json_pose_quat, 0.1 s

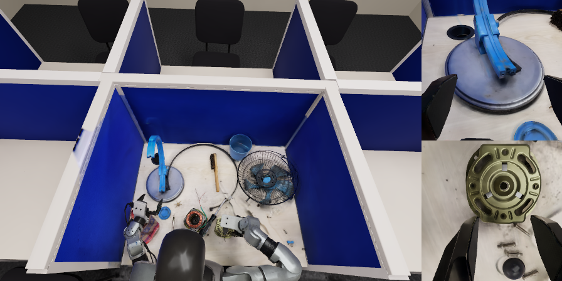R 188 -152 60, 4 32 -95, 98 -18 -2, 46. L 282 219 91, 92 -23 -32, -22 -97 6, 82. Camera 56 -48 1059, 49 2 -87, 7 -100 1
{"right": {"position": [0.188, -0.152, 0.060], "rotation": [0.112, -0.760, -0.630, -0.117], "gripper": 0.046}, "left": {"position": [0.282, 0.219, 0.091], "rotation": [0.087, 0.808, -0.074, 0.578], "gripper": 0.082}}

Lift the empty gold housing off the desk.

{"right": {"position": [0.188, -0.157, 0.060], "rotation": [0.105, -0.764, -0.626, -0.116]}}
